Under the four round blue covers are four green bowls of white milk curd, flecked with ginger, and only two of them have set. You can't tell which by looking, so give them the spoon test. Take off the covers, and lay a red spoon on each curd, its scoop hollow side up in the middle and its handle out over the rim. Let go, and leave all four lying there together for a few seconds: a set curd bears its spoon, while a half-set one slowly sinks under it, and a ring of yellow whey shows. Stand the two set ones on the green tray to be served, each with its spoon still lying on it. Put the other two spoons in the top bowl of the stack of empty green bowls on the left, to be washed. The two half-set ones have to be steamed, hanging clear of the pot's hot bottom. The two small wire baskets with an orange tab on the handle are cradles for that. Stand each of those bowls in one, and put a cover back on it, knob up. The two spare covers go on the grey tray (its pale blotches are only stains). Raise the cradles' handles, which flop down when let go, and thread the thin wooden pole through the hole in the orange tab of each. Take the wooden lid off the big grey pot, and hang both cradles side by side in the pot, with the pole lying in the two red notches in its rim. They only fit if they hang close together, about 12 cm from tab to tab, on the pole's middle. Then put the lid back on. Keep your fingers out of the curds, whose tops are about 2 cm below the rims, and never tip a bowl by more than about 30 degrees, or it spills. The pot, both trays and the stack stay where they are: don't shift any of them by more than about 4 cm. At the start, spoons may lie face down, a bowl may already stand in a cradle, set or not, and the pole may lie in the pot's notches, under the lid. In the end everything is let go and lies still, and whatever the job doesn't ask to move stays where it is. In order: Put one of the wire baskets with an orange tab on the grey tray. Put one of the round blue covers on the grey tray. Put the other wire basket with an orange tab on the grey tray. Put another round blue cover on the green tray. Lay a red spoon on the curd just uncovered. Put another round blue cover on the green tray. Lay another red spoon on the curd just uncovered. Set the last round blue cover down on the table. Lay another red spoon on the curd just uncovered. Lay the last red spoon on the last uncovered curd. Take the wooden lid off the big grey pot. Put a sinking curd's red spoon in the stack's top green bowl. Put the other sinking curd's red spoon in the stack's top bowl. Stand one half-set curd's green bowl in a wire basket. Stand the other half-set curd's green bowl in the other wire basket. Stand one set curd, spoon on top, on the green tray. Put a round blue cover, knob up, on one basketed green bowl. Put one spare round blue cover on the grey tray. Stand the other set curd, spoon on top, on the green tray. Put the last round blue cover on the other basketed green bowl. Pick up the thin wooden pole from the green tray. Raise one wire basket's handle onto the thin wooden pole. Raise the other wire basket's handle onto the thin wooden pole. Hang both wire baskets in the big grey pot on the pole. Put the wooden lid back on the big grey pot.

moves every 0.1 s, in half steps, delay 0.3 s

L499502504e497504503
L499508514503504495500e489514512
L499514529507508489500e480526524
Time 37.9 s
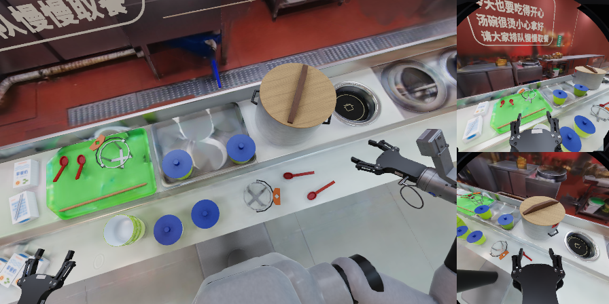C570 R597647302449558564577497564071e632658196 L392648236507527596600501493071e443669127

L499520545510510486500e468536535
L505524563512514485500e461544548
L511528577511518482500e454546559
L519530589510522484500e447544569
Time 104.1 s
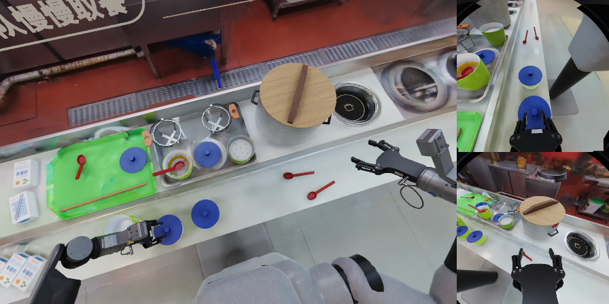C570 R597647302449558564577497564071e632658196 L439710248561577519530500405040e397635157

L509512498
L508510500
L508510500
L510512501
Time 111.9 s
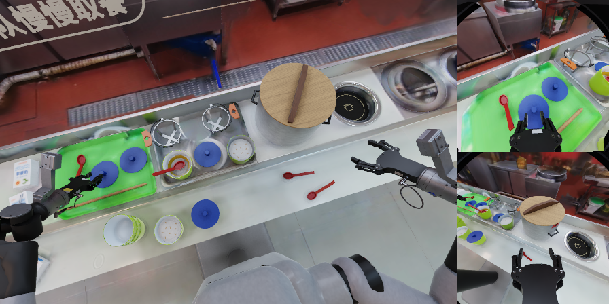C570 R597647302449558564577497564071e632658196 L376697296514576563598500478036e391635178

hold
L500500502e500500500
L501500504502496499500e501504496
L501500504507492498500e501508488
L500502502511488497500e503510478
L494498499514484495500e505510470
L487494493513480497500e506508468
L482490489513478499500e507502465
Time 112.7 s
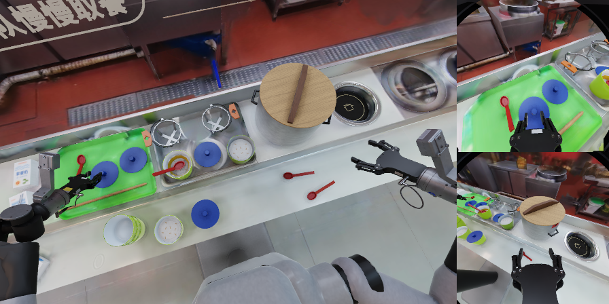C570 R597647302449558564577497564071e632658196 L376696297513573567598500482036e391636177

L479488486513476499500e509496465
L475482483512476501500e508492467
L474480481510476502500e507486471
L475478483507478504500e508482477
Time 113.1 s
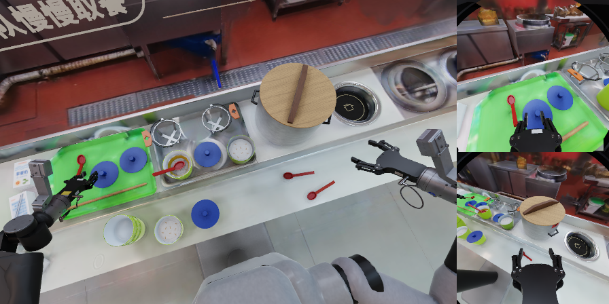C570 R597647302449558564577497564071e632658196 L373693297503566575600499497036e393636170

L481480485505482503500e506478483
L489486487503486503500e505474489
L493496488500488502500e504476493
L498506491498494501500e500484498
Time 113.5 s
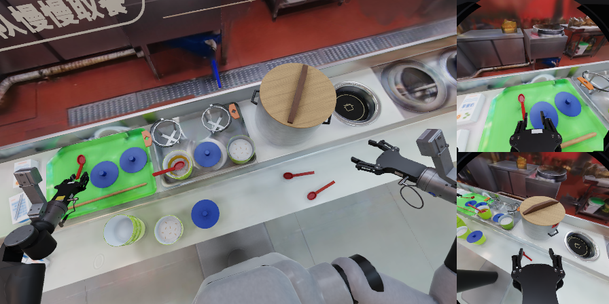C570 R597647302449558564577497564071e632658196 L367687294489560580599501513036e394634165

L500508494e500494498
L499508496
hold
hold
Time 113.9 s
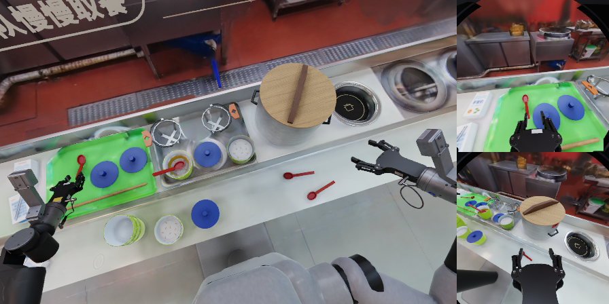C570 R597647302449558564577497564071e632658196 L366685293483558579598502519036e395631164

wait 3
L498502501502496500500e500498500
L491510502508490502500e500496502
L488524497510484501500e499492504
L485536488511478499500e499488506
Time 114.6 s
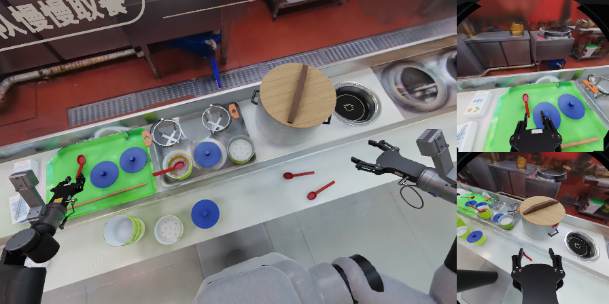C570 R597647302449558564577497564071e632658196 L366686292482558579598503520036e395631163

L485536484509478498500e499488506
L492534483504486499500e499492506
L498520491e499496504
L501510496
